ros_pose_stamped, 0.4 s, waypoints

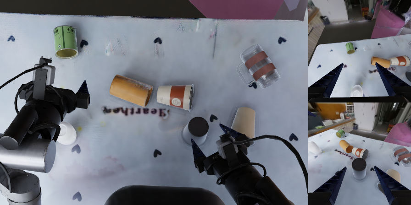R 335 -153 143, 79 45 -43, 49 -87 0, 89. L 445 230 239, 81 -10 -58, -12 -99 -1, 103. Camera 118 -13 1130, 29 1 -96, 3 -100 0
right_pose: {position: {x: 0.3346, y: -0.1529, z: 0.1428}, orientation: {x: -0.817, y: -0.216, z: -0.517, w: 0.136}}
right_gripper: {position: 0.0886}
left_pose: {position: {x: 0.4449, y: 0.2296, z: 0.2389}, orientation: {x: 0.887, y: -0.057, z: 0.458, w: 0.025}}
left_gripper: {position: 0.1034}

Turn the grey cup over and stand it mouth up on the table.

right_pose: {position: {x: 0.3350, y: -0.1481, z: 0.1300}, orientation: {x: -0.817, y: -0.217, z: -0.517, w: 0.137}}
right_gripper: {position: 0.0880}
